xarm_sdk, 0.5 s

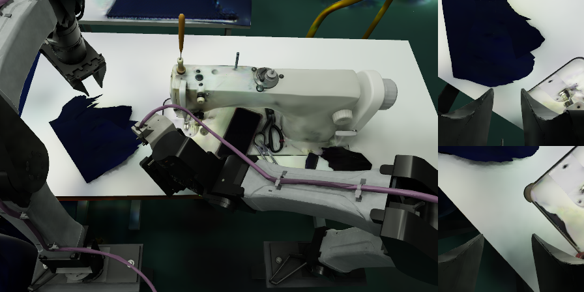R 195 85 97, 52 56 -64, 74 -67 1, 56. L 359 255 175, 19 19 -96, 69 -72 -1, 31. Camera -41 9 712, 43 -6 -90, -2 -100 5
right.set_servo_cartesian([195.0, 84.9, 97.3, 179.5, -49.9, 48.1])
right.set_gripper_position(542)
left.set_servo_cartesian([358.6, 255.1, 175.3, -179.5, -15.7, 43.4])
left.set_gripper_position(304)

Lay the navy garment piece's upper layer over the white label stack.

finish()
